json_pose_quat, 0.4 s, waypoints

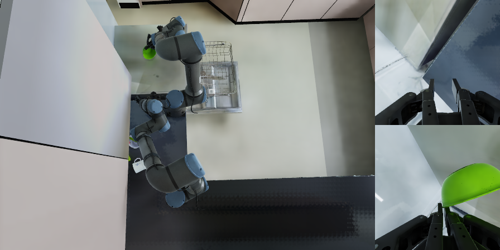R 204 -717 977, 83 36 -43, -55 40 -73, 5. L 235 -286 1011, 47 -30 -83, -50 69 -53, 32. Camera -76 141 2418, 0 -20 -98, -100 2 0
{"right": {"position": [0.204, -0.717, 0.977], "rotation": [0.517, -0.528, 0.660, -0.137], "gripper": 0.005}, "left": {"position": [0.235, -0.286, 1.011], "rotation": [0.178, -0.322, 0.901, -0.232], "gripper": 0.032}}

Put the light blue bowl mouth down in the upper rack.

{"right": {"position": [0.011, -0.815, 0.969], "rotation": [0.391, -0.526, 0.665, -0.357], "gripper": 0.000}, "left": {"position": [0.235, -0.286, 1.010]}}
